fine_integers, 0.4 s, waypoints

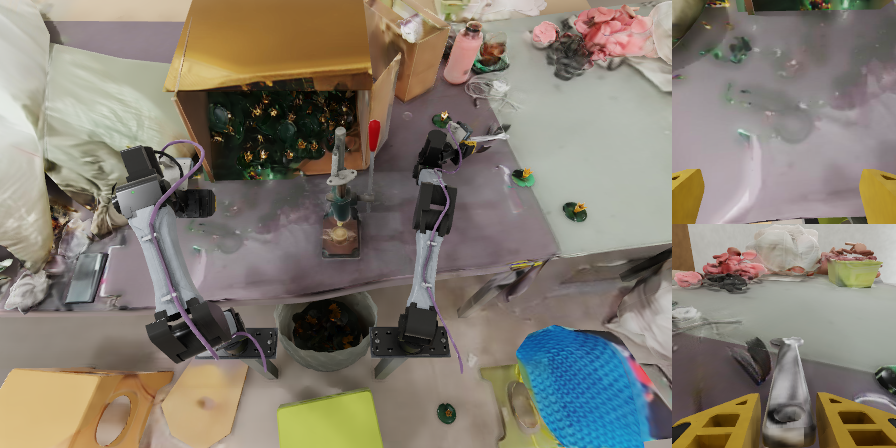R 641 -492 93, 44 -90 0, -90 -44 5, 24. L 269 312 285, 52 0 -85, 1 -100 0, 75. Camera -192 -19 1002, 49 -2 -87, -1 -100 1
64080,-49229,9316,15452,-9146,15041,2384,26907,31223,28533,-30219,-69,-8479,7518

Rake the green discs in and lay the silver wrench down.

68366,-42192,13481,16453,-6700,18684,0,26912,31223,28547,-30214,-65,-8489,7526
